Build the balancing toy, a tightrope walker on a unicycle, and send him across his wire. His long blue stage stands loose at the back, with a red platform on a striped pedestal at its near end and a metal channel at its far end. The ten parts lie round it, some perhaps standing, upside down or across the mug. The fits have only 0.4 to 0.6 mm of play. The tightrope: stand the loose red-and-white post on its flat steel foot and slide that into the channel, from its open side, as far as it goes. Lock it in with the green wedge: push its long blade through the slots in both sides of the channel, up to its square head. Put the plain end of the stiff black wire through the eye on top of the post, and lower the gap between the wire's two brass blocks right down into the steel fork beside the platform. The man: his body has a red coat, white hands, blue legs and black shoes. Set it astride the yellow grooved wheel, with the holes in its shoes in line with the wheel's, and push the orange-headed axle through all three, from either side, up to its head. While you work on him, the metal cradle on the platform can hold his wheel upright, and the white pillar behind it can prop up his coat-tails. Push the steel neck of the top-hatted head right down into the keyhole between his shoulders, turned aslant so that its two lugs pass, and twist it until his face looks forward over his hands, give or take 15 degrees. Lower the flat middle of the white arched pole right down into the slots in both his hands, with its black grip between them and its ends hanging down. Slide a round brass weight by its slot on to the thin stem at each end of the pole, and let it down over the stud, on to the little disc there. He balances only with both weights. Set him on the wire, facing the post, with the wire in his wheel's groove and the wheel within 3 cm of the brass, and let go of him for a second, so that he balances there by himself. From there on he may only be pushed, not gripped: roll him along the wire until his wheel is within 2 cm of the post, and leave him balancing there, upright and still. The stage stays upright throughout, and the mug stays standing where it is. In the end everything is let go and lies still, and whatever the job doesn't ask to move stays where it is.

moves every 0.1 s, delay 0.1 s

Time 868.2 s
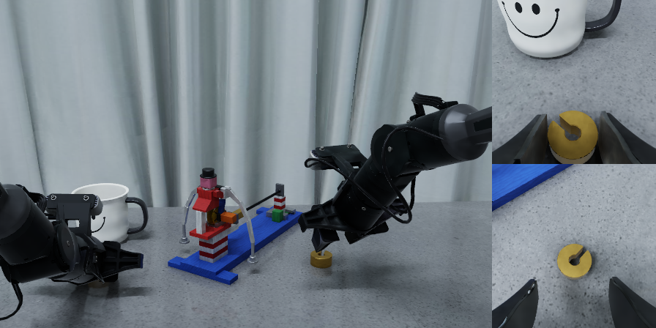C516 R533582430474578557592502540051 L446596432499550587600501501033

L500501499499500500489
L500501499499500500489
L500501499499500500489
hold
hold
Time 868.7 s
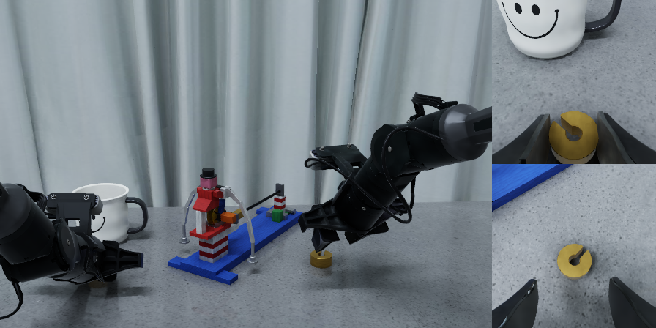C516 R533582430474578557592502540051 L446596432499550587600501501033

hold
hold
L499489498498500501490
L498477496497500501490
L494458503504500503490
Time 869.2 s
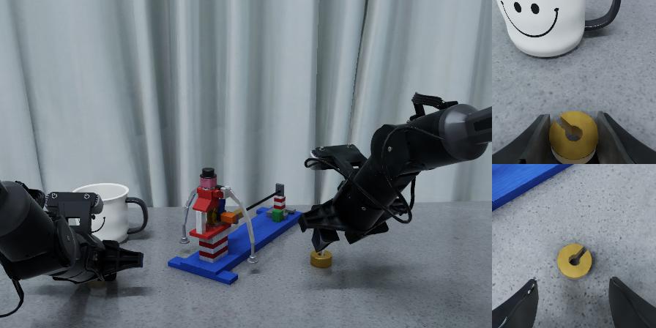C516 R533582430474578557592502540051 L446595431499552585600502500033

L490441513513500504490
L487432521521500506490
L487430525524501507490
L495432524526505507490
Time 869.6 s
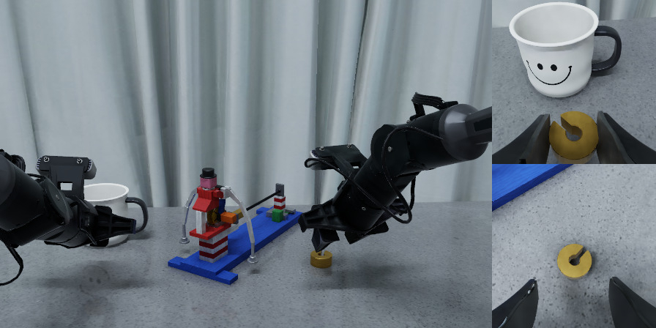C516 R533582430474578557592502540051 L443581436497543590600506500033

L503432522526509507490
L517438516524514504490
L528444512522518503490
L538456506517522501490
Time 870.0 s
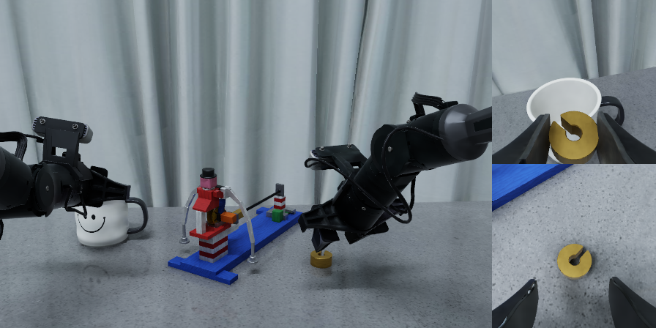C516 R533582430474578557592502540051 L443564443504523597599514493033

L543466501513525500490
L545479496507526500490
L545489492502526500490
L542499489497525500490
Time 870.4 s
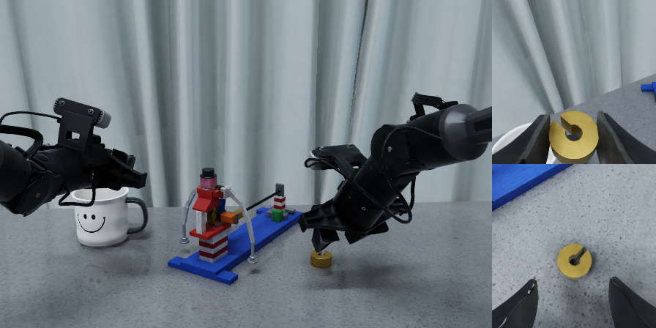C516 R533582430474578557592502540051 L456558444528515595593520469033

L539507486493523500490
L533515485489521501490
L528521486487518502490
L522527489484515503490
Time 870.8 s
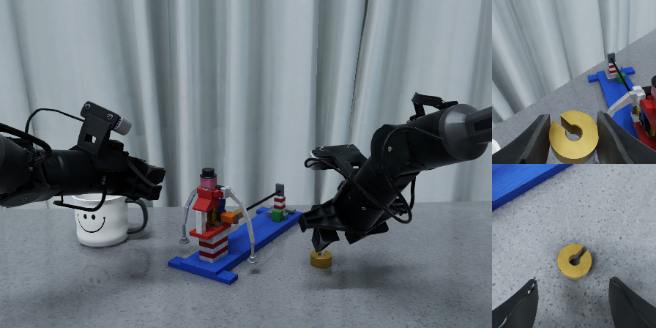C516 R533582430474578557592502540051 L468563439552525582580520443033

L517532492483512504490
L514531506486507502490
L513526518490503500490
L510519524494499498490
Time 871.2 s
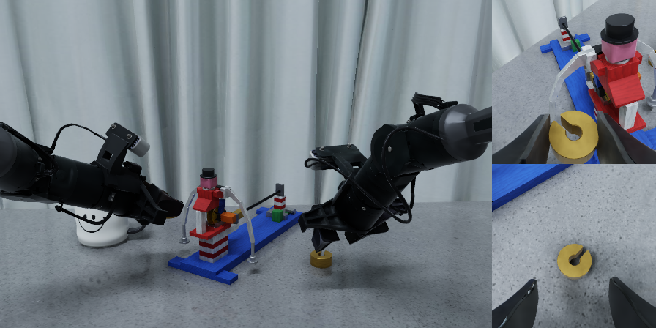C516 R533582430474578557592502540051 L475575435563542566567515427033

L508508519497497497490
L505504514499496496490
L503503512501495495490
L502503510502495495490
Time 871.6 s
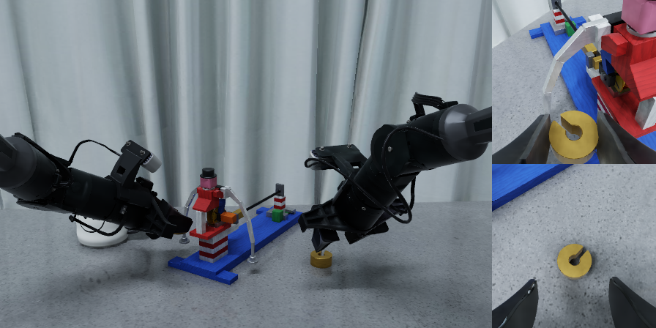C516 R533582430474578557592502540051 L477583439564546562564512424033

L501502509502495495490
L500502506501494496490
L499501505500495496490
L499501504499495496490
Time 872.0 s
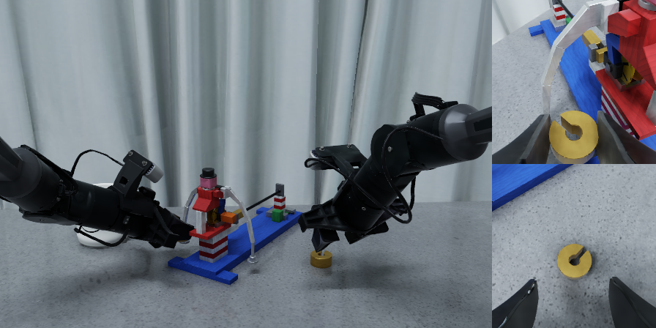C516 R533582430474578557592502540051 L478586440564544562564513424033

L499502504499494496490
L499502504498494496490
L499501504499495496490
L498498504499495496490
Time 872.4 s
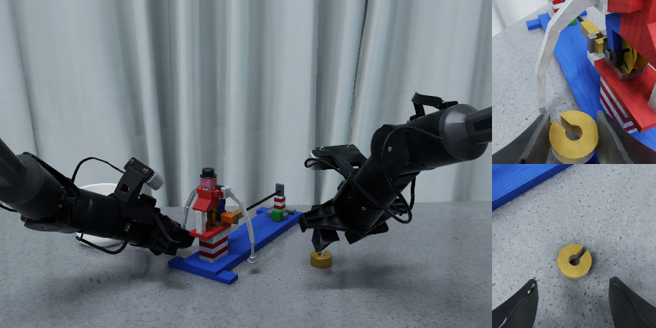C516 R533582430474578557592502540051 L478589440564545562565512424033

L498495504499495496490
L498493504499495496490
L499492504500495496490
L499492504500495496490
L498492504500495496490
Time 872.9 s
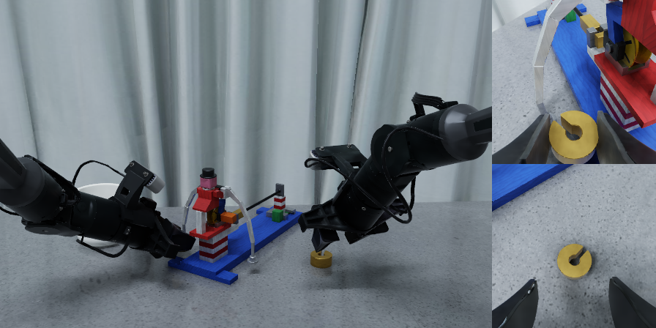C516 R533582430474578557592502540051 L478590440564545562565511425033

L499493503500495497490
L499495502500497499490
L500495501
L500496500
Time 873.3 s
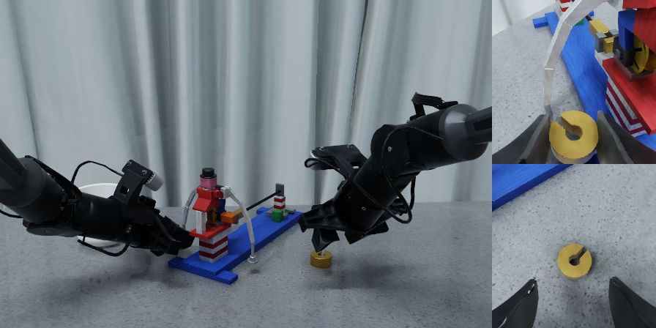C516 R533582430474578557592502540051 L478589441563544564568509427033

L500497500
hold
hold
hold
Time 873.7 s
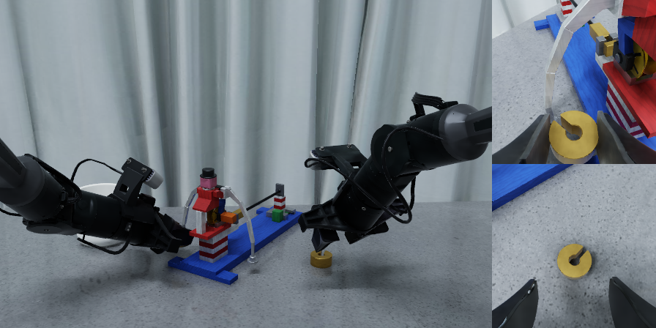C516 R533582430474578557592502540051 L477588441563544565568509427033

L501500501
L501500503501500500490
L501500504
L501500505
L500501505
L500502505
L500504505
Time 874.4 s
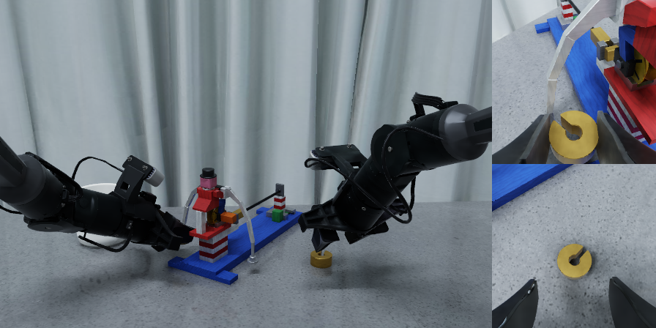C516 R533582430474578557592502540051 L478587442563543565568510427033

L500504506
L500503506
L500503506
L500503505
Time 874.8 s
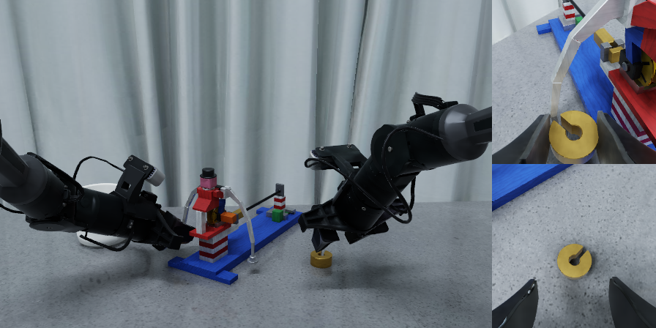C516 R533582430474578557592502540051 L478587443563543565568510428033

L500504505
L500504504
L500504503
L500503502
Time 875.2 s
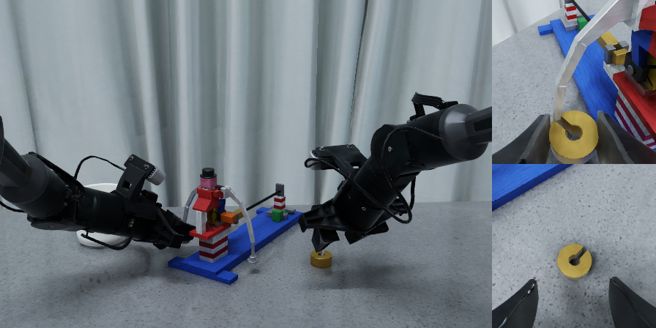C516 R533582430474578557592502540051 L478587444563543565568510428033

L500503502
L500503502
L499502501
L499502501
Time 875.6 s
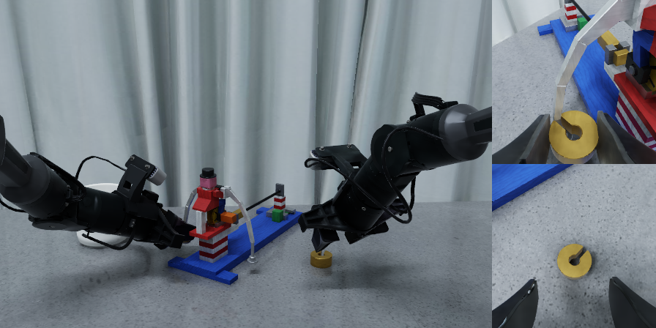C516 R533582430474578557592502540051 L478588444563543565568510427033

L499502500
L499502500
L499501500
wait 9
L500502502500501500490
L501502503499502499490
L501501505
L501501506499502498490
L501502505499501497490
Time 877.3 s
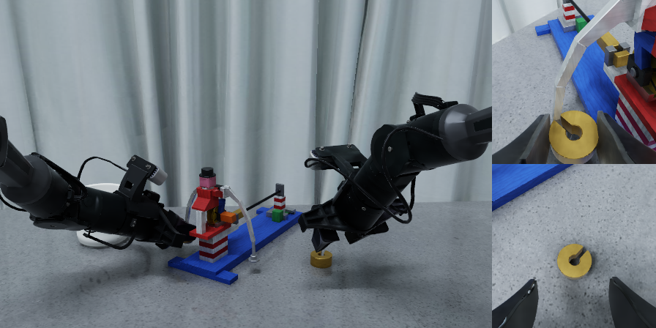C516 R533582430474578557592502540051 L479588445565543563567508426033

L501503505498500496490
L500504505497499495490
L500505504496498494490
L501506503495497494490
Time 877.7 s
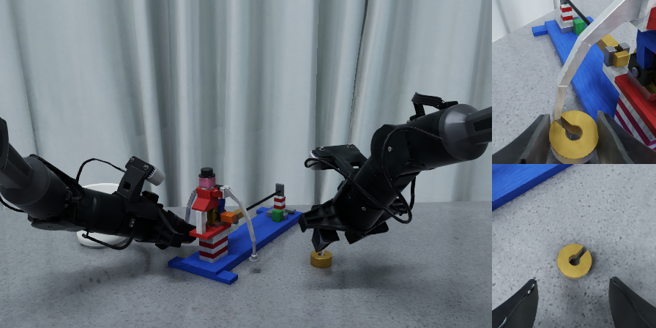C516 R533582430474578557592502540051 L479589445567542562566505425033

L502500501496498493490
L502501499496498493490
L502502498495499493490
L503502498496499494490
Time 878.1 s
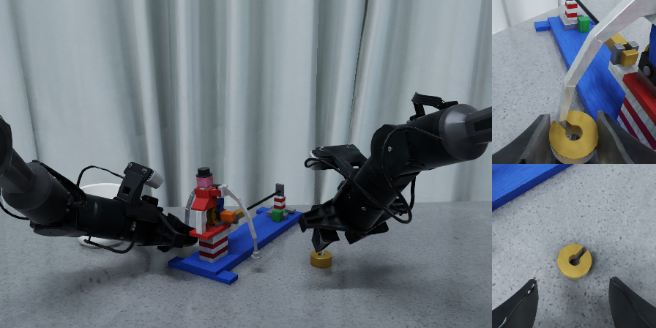C516 R533582430474578557592502540051 L480590446567541562568498427033

L503503497497500495490
L503503498498501496490
L502503498498501497490
L502503498
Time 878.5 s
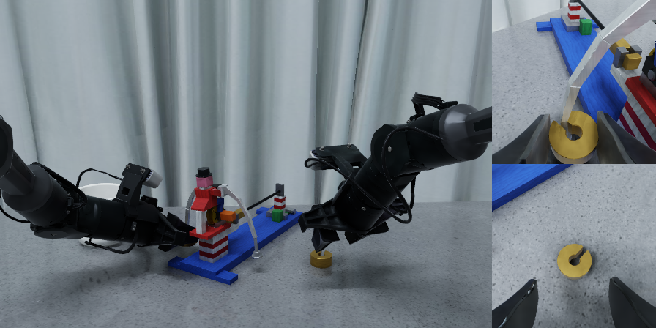C516 R533582430474578557592502540051 L480590446567540562569494428033

L502503499
L502504500
L502504501
L502504501
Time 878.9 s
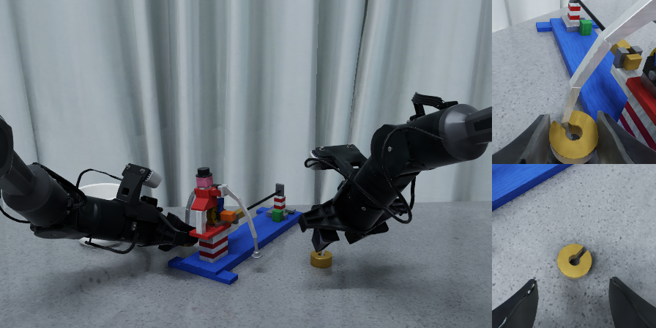C516 R533582430474578557592502540051 L480590446568540562569494428033

L502504500
L502505499497501499490
L502506498497501499490
L502505498496502500490
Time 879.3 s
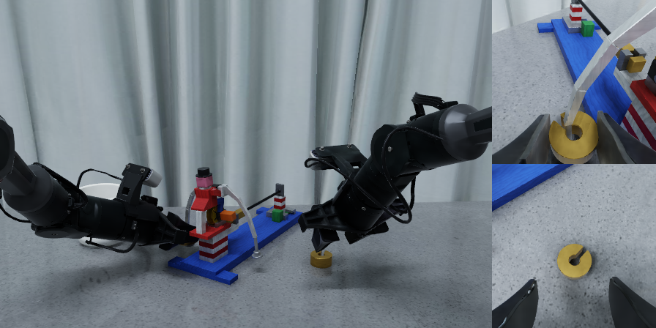C516 R533582430474578557592502540051 L480590447568540562570493429033

L502505498496502500490
L502505498497502500490
L502505497
L502505497
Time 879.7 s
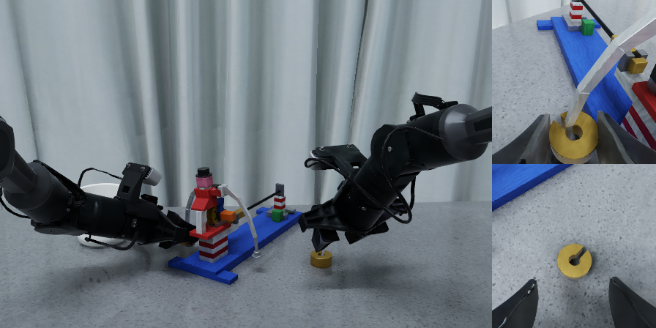C516 R533582430474578557592502540051 L480590447568541561569491428033

L502504498
L501504498
L500504499
L500503500
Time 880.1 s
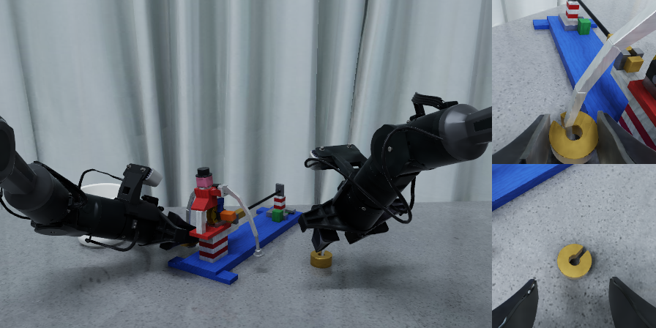C516 R533582430474578557592502540051 L481590446569541559568490427033

L499502500
L499502501
L499502501
L499502501
L499502501
L499502501
L499502501
L499501501
L499502501
L499502501
L499501501
hold
L499499501502499500490
L500497501504499499490
L501497500505499499490
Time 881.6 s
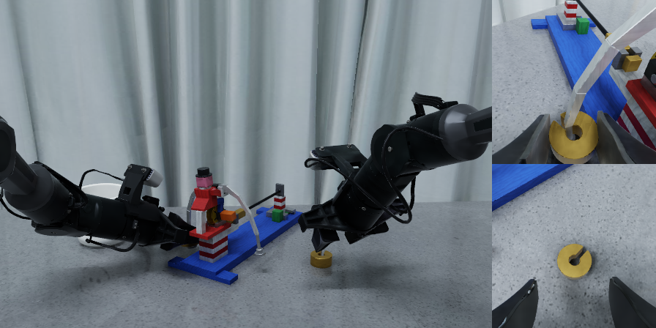C516 R533582430474578557592502540051 L481590446569541560568491427033

L501496499505499498490
L502496498505500498490
L503491498505501497490
L503491497505501497490
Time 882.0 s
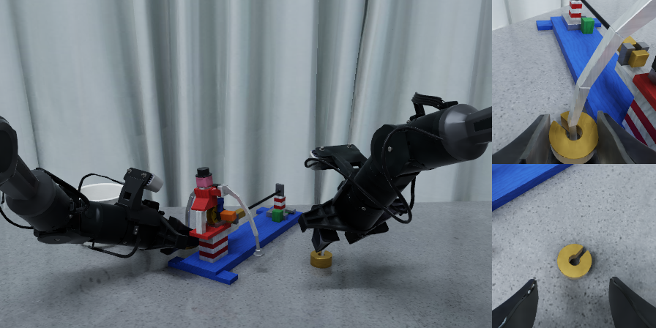C516 R533582430474578557592502540051 L480591447568539562569494428033

L503491496505501497490
L503492496503502497490
L503493497502502498490
L503493497501502498490
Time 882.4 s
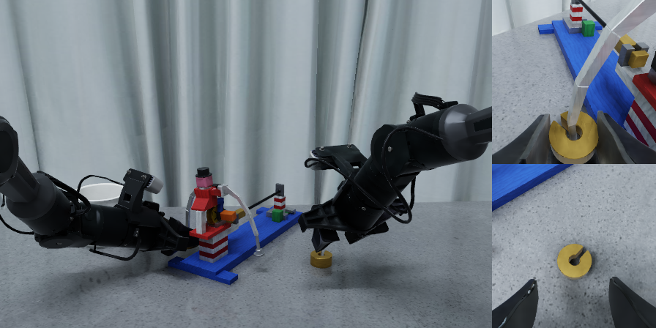C516 R533582430474578557592502540051 L480591447568537564570496429033

L503493498501502498490
L503493499501502498490
L503494499502502498490
L503494500502502498490
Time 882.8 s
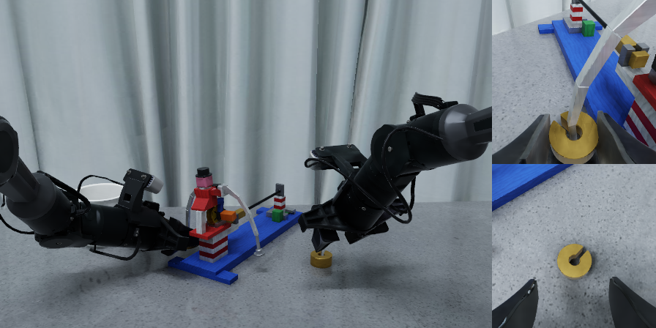C516 R533582430474578557592502540051 L480591447568537564570495429033

L503494500
L503495500500502498490
L503496499
L502496499499502499490
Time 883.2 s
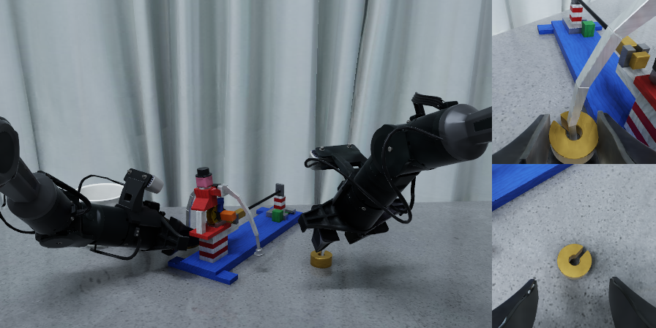C516 R533582430474578557592502540051 L481591448568537563570495428033

L502496499499502499490
L502496499
L502496499
L502496499
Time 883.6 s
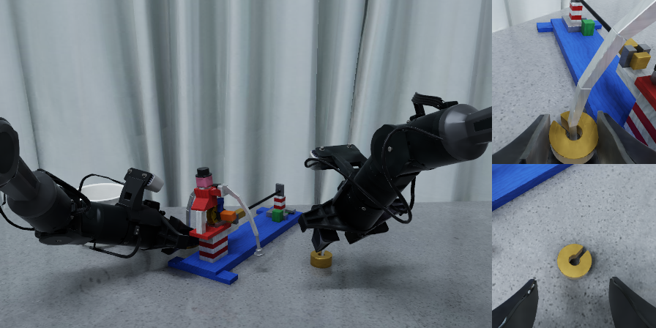C516 R533582430474578557592502540051 L481591448568538562569494428033

L502495499
L502495499
L502496499
L502495499
L501496499
L501497499500501499514
L501498500500500499510
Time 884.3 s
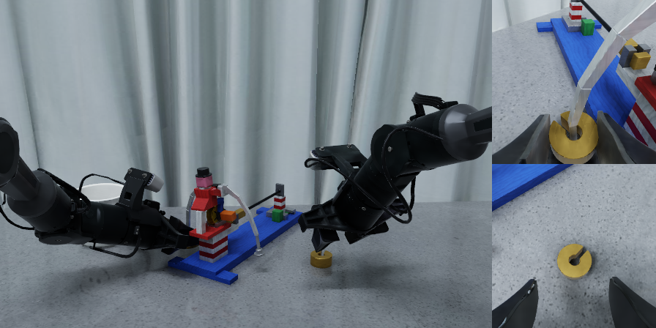C516 R533582430474578557592502540051 L481592447568538562569494428035

L501497500500500499505
L502488499
L503485498503501498500
L503484498503501498500
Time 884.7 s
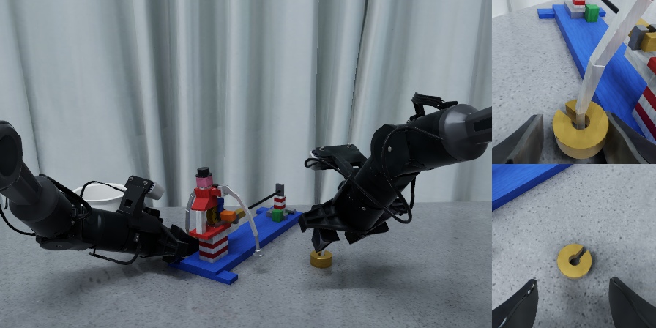C516 R533582430474578557592502540051 L480595448567541562570493429043

L503484499503501498500
L503485499503501498500
L503487498502501498500
L503490499502501498500
L503493499
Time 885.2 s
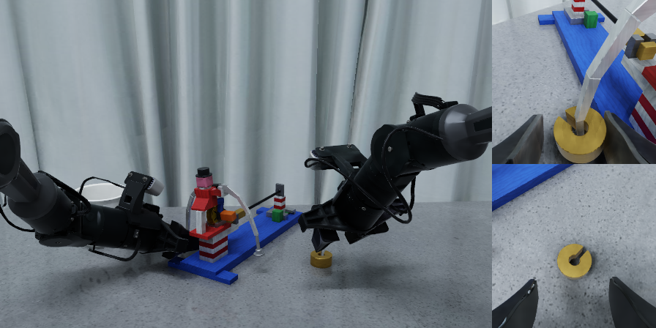C516 R533582430474578557592502540051 L480593448567540562570494428043

L502497499
L501498500
hold
hold
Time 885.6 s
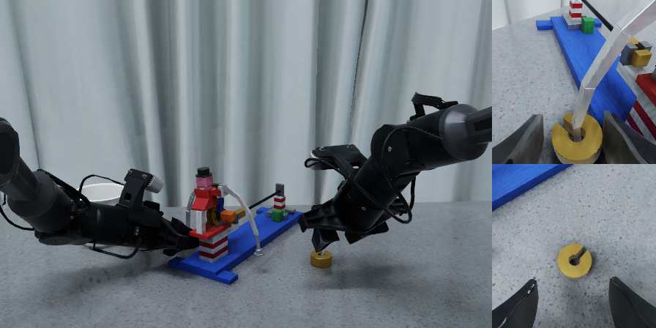C516 R533582430474578557592502540051 L481592447568538562569493428043

hold
R498508510501506501500 L493497492
R495516519501511502500 L487494484499501501500
R492520521501510502500 L478485483500499501500
R490517518501505501500 L472478485501496502500
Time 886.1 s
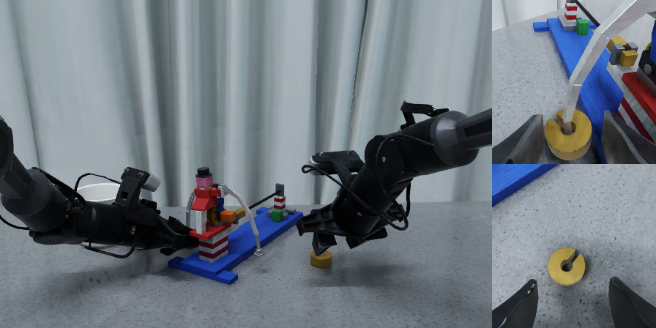C516 R534586433478578559595502533051 L479589444569538562569494427043

R491508512 L477483490500496501500
R493504511 L483485490503491503500
R494504511 L487487488506486504500
R495502509 L486487487508481508500
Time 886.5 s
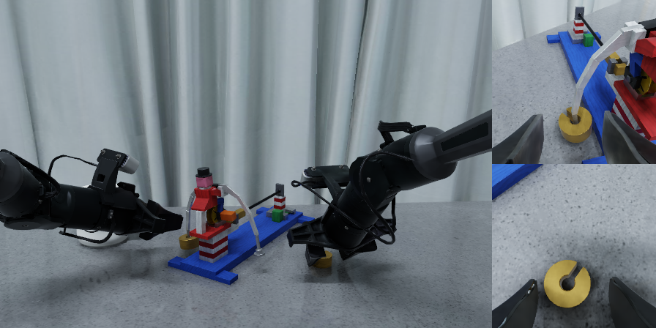C516 R532591436480578559596503529051 L473581440564536567573498432043

R497499505 L486487489508478510500
R497495503 L485489488505478512500
R497494503 L486491485502478513500
R497494502 L488490480496480514500
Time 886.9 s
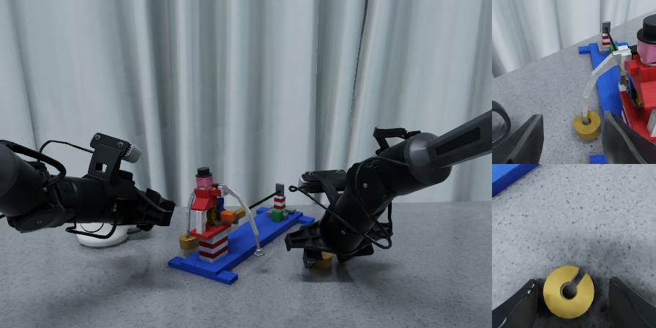C516 R531593438480578559596503529051 L469573436543533584586512451043

R498494502 L490490475490482514500
R498495502 L491491480489487510500
R498496501 L496495486490494508500
R499497501 L502498491492501505500
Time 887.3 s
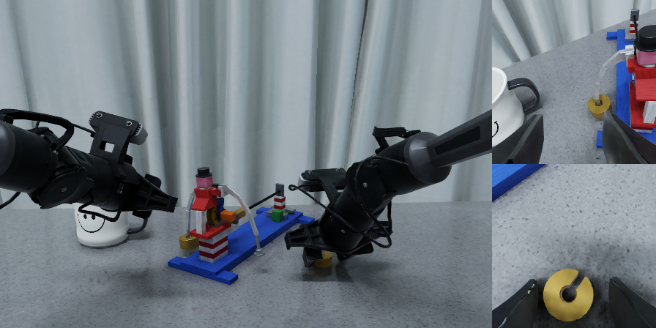C516 R531593438480578560595502530051 L465567428521543588593518468043

R499498500 L508494485487505503500
L509493487489506502500
L510487485489509500500
L509487487491510500500
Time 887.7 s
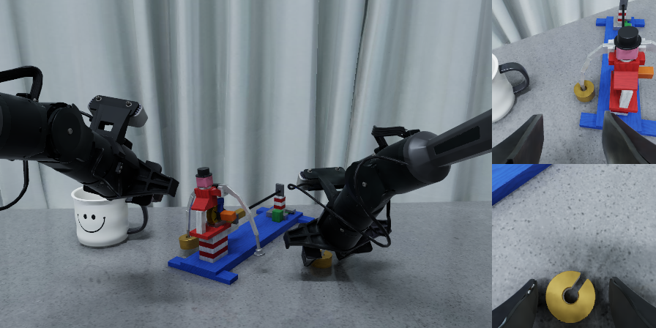C516 R531592438480577560595502530051 L468563421525554580593510465043

L507489488492510499500
L506493491495508500500
L505498494497507502500
L504501497499505503500
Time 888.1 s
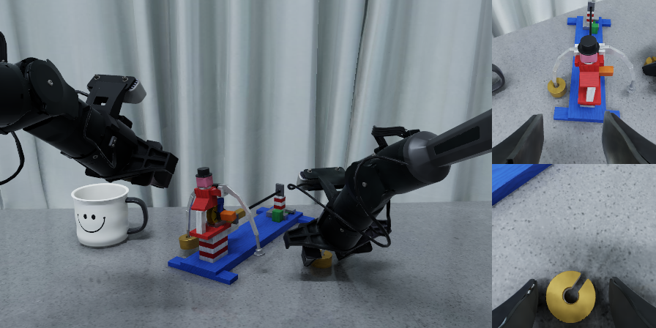C516 R531592438480577560595502530051 L472557415536558573589501455043

L502503499499504503500
L501503501499503503500
L502504501499503503500
L502504501499502502500
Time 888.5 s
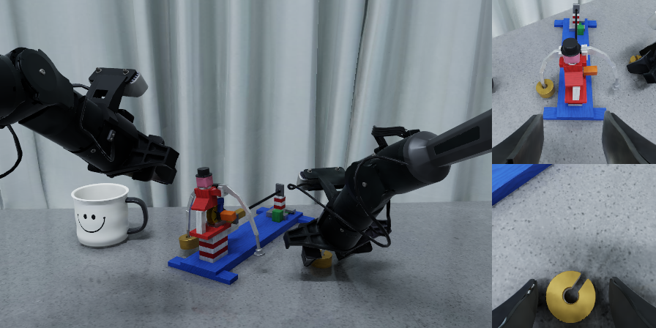C516 R531592438480577560595502530051 L474555411540558571587501450043

L501504502499502502500
L501506503499502503500
L500509505499501503500
L499510507498500504500
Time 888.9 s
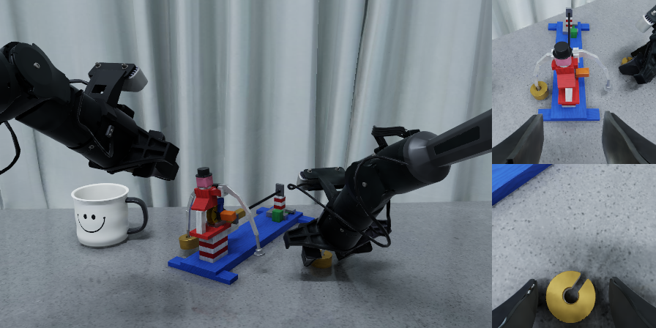C516 R531592438480577560595502530051 L475553410543557570586500448043

L498510508498500504500
L498511508498500504500
L498511508498500504500
L498510507498500503500
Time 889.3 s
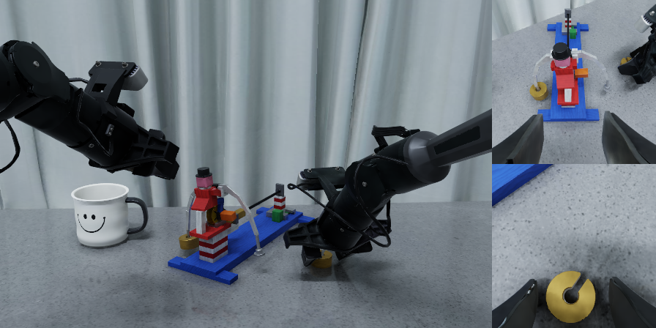C516 R531592438479577560595502530051 L475553410543557570585500448043

L498508506
L499504503
L499502501
hold
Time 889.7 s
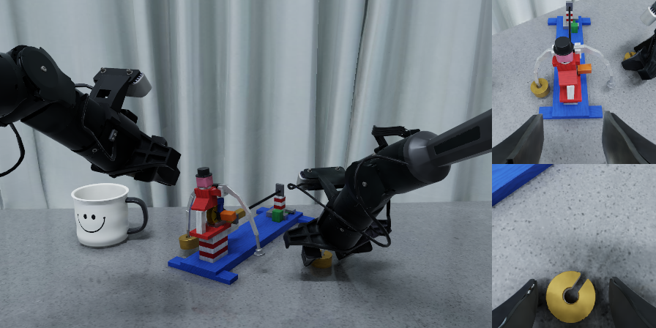C516 R531592438479577560595502530051 L475555411542559569585501448043

hold
hold
hold
hold
R501500500499500500471
